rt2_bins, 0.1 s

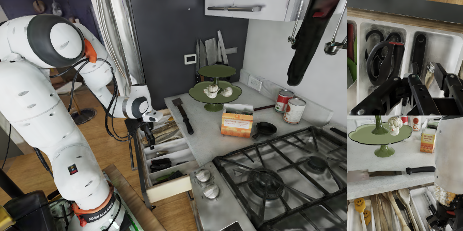R 328 149 -52, -9 -12 -99, 29 95 -14, 29. Camera 28 -482 592, 50 66 -56, 75 -65 -10

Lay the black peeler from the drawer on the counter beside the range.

0 127 128 126 128 128 126 172
